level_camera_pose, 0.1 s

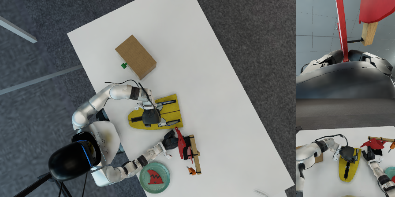R 158 930 -166, 26 -90 36, 92 34 18, 6, tips -20 75 119, -21 96 120, -53 48 55. L 13 981 -58, -1 100 -1, -17 -1 -99, 16, tips 23 70 120, 27 103 117, 58 47 55. Camera 1049, 0 100 4, 100 0 0
R539733209526410536592534518006t500500500i500500500m500500500 L503745235499600499483499401016t500500500i500500500m500500500

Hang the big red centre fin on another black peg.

R539733209526411538592534518000 L503745235499600499483499402000i500501500
